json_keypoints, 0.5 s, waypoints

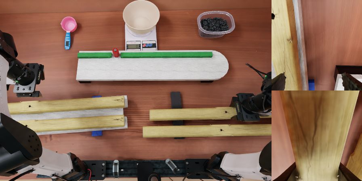R 210 -357 50, -3 18 -98, -100 -1 2, 43. L 294 380 156, 0 0 -100, 100 0 0, 67. Camera 62 22 783, 32 1 -95, -1 -100 -2
{"right": {"points": [213.0, -378.8, 168.2, 241.4, -356.4, 49.5, 178.3, -357.0, 51.0]}, "left": {"points": [294.5, 380.8, 276.4, 337.7, 380.4, 156.3, 250.5, 380.5, 156.6]}}

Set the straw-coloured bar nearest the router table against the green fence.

{"right": {"points": [240.7, -373.5, 256.9, 261.2, -351.5, 138.5, 215.9, -351.6, 139.4]}, "left": {"points": [358.7, 284.9, 279.2, 401.7, 284.7, 158.8, 313.5, 284.1, 159.6]}}
